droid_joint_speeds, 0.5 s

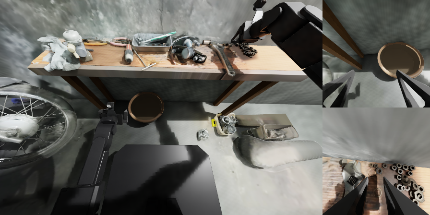R joints -70 49 59 -74 -70 -14 57, 748 -368 47, 69 7 -72, 11 -99 0, 36. L joints -16 -10 3 106 0 1 -32, 477 280 -233, 86 11 -51, 2 -98 -17, 99. Torso joints 260. Base. Camera 218 21 267, 50 -2 -87, 0 -100 3

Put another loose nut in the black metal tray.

[-0.01, 0.00, 0.01, 0.07, -0.01, 0.02, -0.02, 0.63, 0.00, 0.00, 0.00, 0.00, 0.00, 0.00, 0.00, 0.01, 0.000, 0.000, 0.000, 0.000]
